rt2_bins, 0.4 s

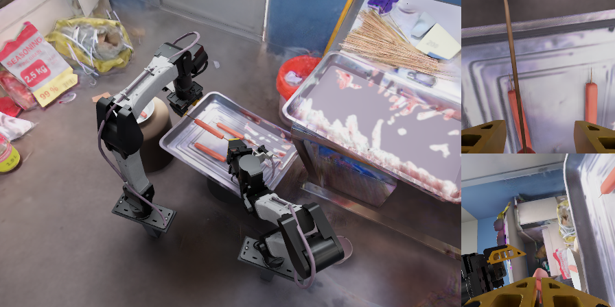R 258 2 398, 79 61 -10, -17 7 -98, 1. L 319 183 431, 15 8 -99, 93 -34 12, 41. Camera -292 -201 1208, 52 20 -83, 35 -94 0

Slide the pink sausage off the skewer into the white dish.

0 128 128 128 128 128 128 255 115 94 129 127 123 128 142
